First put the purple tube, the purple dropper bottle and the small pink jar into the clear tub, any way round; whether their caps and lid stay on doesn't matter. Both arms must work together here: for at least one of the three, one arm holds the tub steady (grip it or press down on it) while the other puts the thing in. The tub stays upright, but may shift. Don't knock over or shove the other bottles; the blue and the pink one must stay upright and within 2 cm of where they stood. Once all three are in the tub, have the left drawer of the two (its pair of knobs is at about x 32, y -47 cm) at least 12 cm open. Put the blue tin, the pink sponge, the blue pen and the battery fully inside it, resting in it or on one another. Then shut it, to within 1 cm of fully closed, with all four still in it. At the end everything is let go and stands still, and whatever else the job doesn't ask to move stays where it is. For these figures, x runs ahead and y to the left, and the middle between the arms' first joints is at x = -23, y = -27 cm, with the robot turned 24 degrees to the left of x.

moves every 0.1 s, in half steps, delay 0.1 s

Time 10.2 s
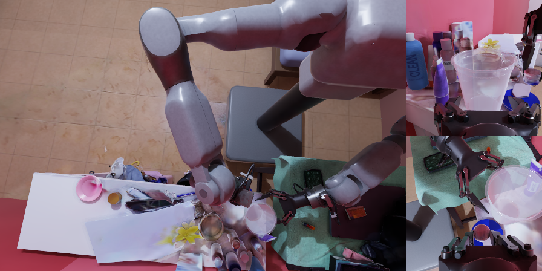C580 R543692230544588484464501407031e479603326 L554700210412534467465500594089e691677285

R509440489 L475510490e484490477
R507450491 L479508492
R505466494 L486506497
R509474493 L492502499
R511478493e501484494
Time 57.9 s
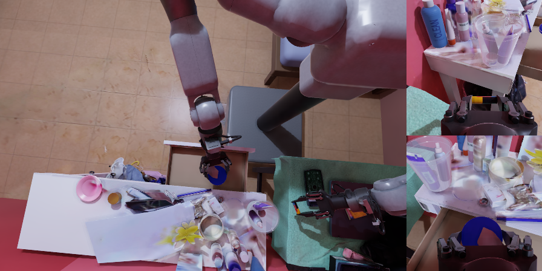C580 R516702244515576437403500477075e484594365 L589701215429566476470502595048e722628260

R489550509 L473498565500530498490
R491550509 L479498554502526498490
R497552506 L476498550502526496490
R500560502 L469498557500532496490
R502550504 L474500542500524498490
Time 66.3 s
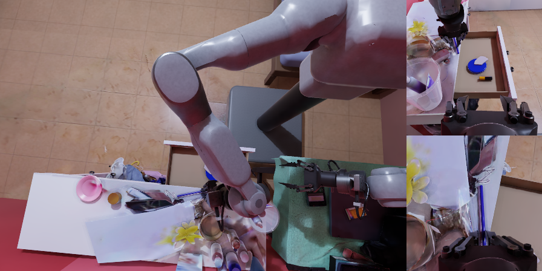C580 R499708228460591492482500598009e486603303 L570683247429569508511500599061e704597246

R498504504502500500492
R498504504500500500492
R498502504500500500492
R503488506
R507474507
R511456509
R515448513e492500521
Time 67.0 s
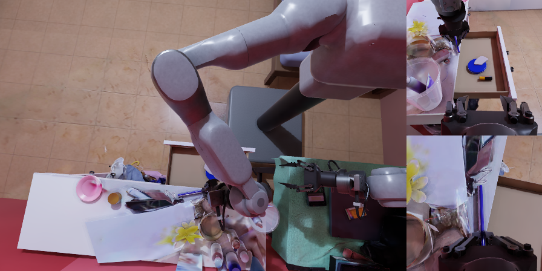C580 R500705230460591494482499598009e485602304 L570683247429569508511500599061e704597246

R511464507e493504517
R504488502
hold
hold
hold
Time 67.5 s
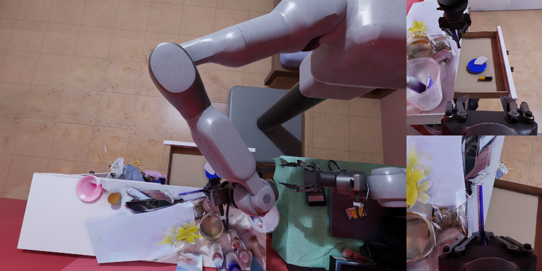C580 R502700231460591493482500598009e483602309 L570683247428569508511500599061e704597246

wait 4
R493500515500490500492
R487500531500480500492
R476502550500470500492
R471502561500466500492
R470504569500466500492
R470504569500466498492
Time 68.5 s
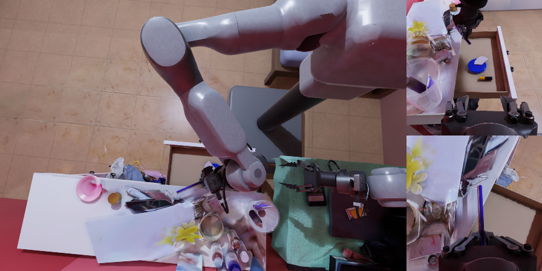C580 R497700241463591482455500589009e480603326 L570683247429569508511500599061e704597246

R474508567500466498492
R473510563500466498492
R480534550502480498492
R483554538500494500492
R494570521
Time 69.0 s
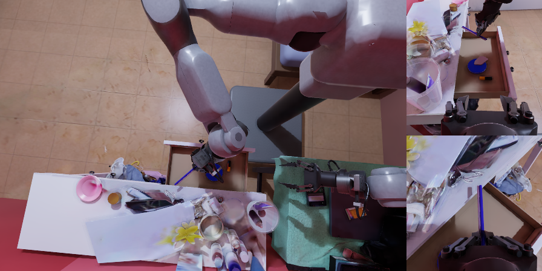C580 R492705252469591472435500576009e479606348 L570683247429569508511500599061e704597246

R497578514
R499554508
R501546506
R500548500
R500548502
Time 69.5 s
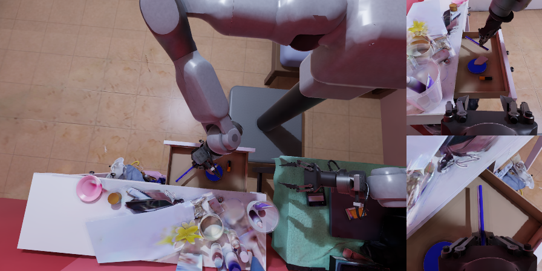C580 R492719254469591473435500576009e479605345 L570683247428569508511500599061e704597246

R500540502
R500522500502498500514
R500510502502500500514
R500502500500500500511
hold
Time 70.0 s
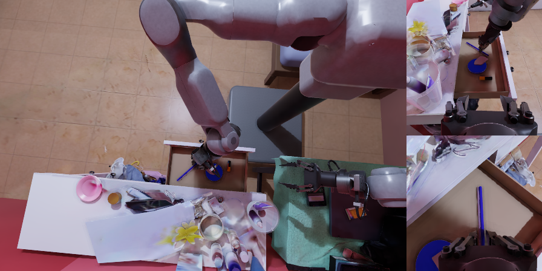C580 R492723254469591473435500576021e479605342 L570683247428569508511500599061e704597246

hold
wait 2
R504472504
R509442507
R508418521498490498500
R505412540498480498500
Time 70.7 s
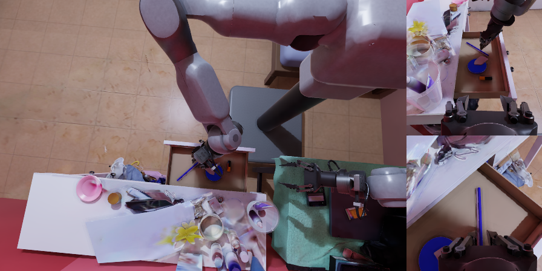C580 R494715256470592473431499572022e480605349 L570683247428569508511500599061e704597246

R494426551496482500500
R492442547496482500500
R494470529498490498500
R493486509
R498496498
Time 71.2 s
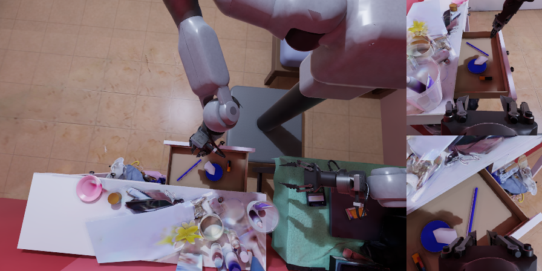C580 R493704265474592469422499563022e485607371 L570683247428569508511500599061e704597246

hold
hold
hold
R496500518492494503478
R493502541487486507478
R490510575485484509487
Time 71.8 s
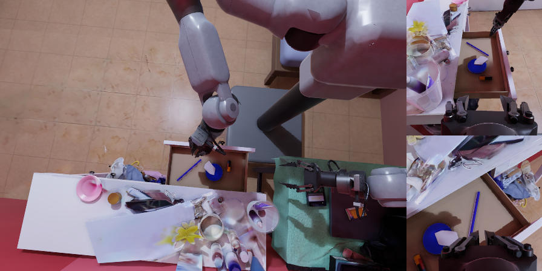C580 R492703265474589463420501559007e488606375 L570683247428569508511500599061e704597246

R489514587483480510500
R492514575490490505500
R488518575490490505500
R492514565481480510500e578438570
R487540579481480510500e565446555
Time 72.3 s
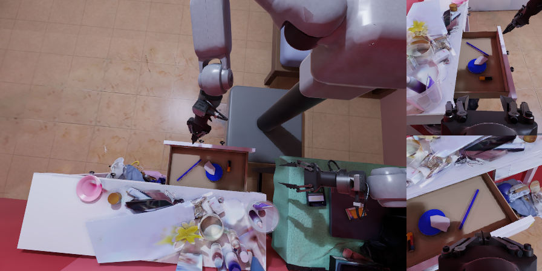C580 R491703279476577441409503541000e505599399 L570683247428569508511500599061e704597246

R486558571483480510500
R490572547483478510500
R496576522483478510500
R497558488491486507500
R499536460496494502500
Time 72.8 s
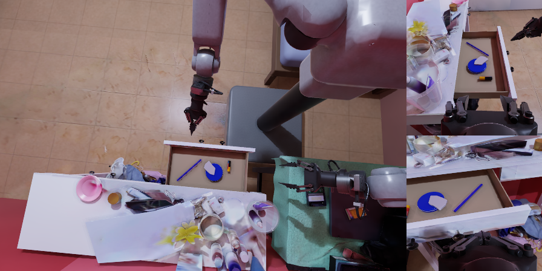C580 R489717287482565426403500524000e509598403 L570683247428569508511500599061e704597246

R499512446
R498506452
R495502444
R494500432
R497494416
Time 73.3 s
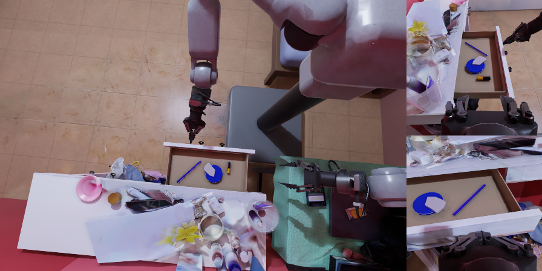C580 R488719274482565426403500524000e502606397 L570683247428569508511500599061e704597246

R497494414
R498494430
R498494430
R496498426
R498496432
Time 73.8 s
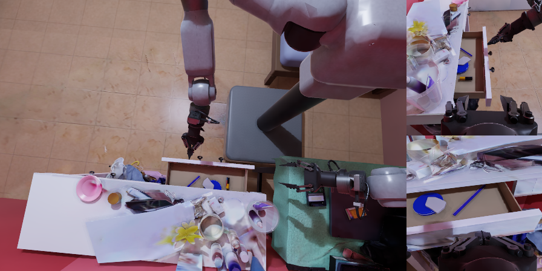C580 R486719257482565426403500524000e494612385 L570683247428569508511500599061e704597246

R498494430
R496498426
R496496432
R496494432
R494496430
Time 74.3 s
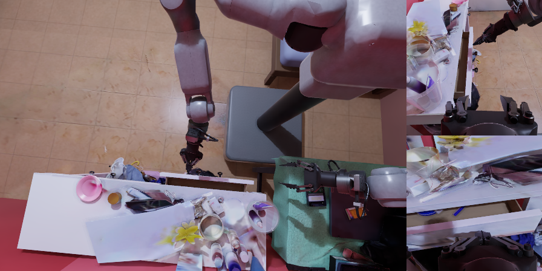C580 R485719243482565426403501524000e487614372 L570683247428569508511500599061e704597246

R495494440
R498492456
R500496472
R498498474
R498498482
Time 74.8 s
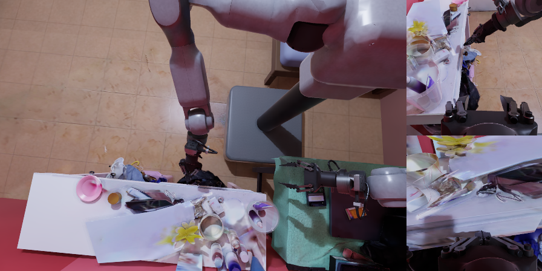C580 R484719233483564425403500523000e483614363 L570683247428569508511500599061e704597246

R499498490
R500484522
R502470550
R502478546
R500458550500504498540
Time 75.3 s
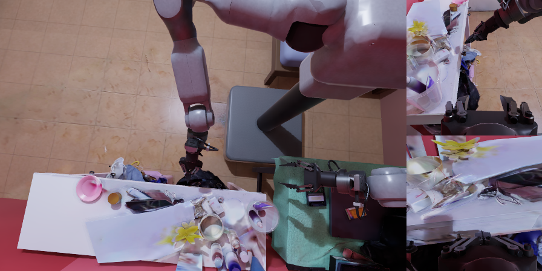C580 R485715238482564425403500523000e487614371 L570683247428569508511500599061e704597246

R505424558500502500540
R501416556498504500533
R498430546500502500513
R498460526
R495484510
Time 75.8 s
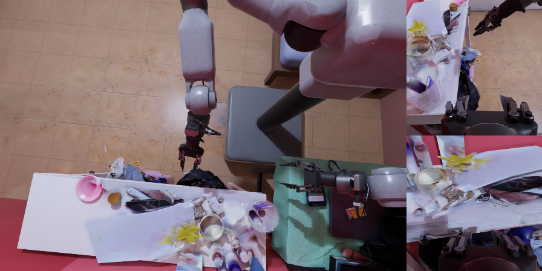C580 R486700248483564425403500523039e496614388 L570683247428569508511500599061e704597246

hold
hold
hold
hold
hold
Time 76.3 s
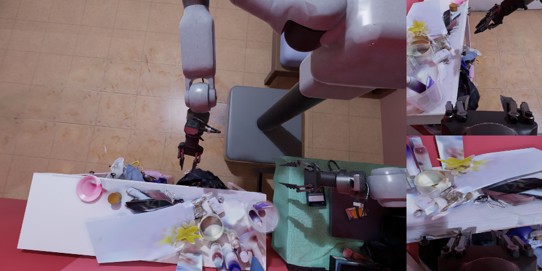C580 R486700249482565426403500523039e497613390 L570683247428569508511500599061e704597246

hold
hold
hold
hold
hold
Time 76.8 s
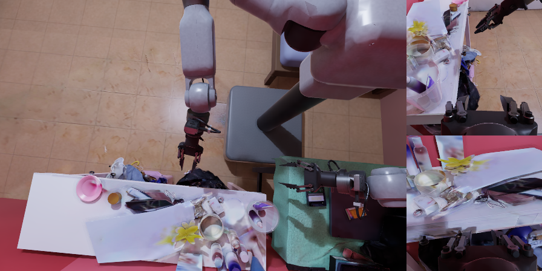C580 R486700249482565426403500523039e497613390 L570683247428569508511500599061e704597246

hold
hold
hold
hold
hold
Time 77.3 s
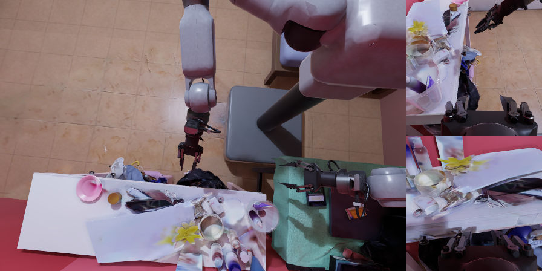C580 R486700249482565426403500523039e497613390 L570683247428569508511500599061e704597246

done
